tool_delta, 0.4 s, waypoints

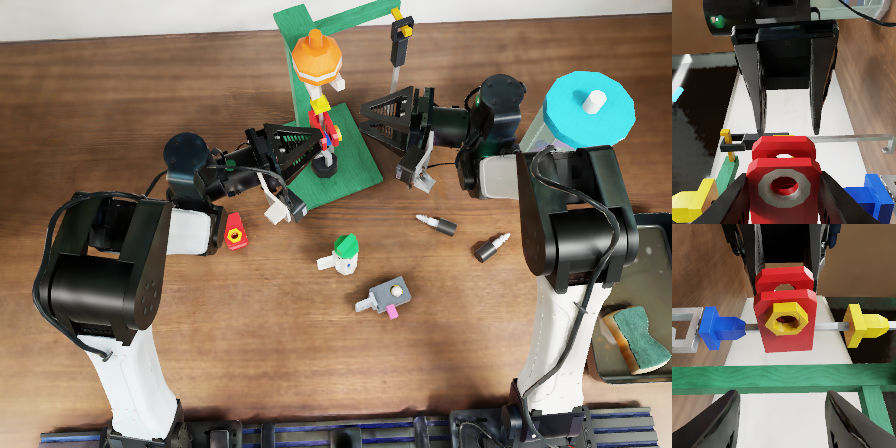R 37 715 446, -99 -1 12, 1 -100 1, 43. L -41 713 408, 92 -2 39, 0 100 4, 34. Camera 890, -1 93 36, 100 1 0

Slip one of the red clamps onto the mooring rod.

R500500500500500500499 L500530500497500495466
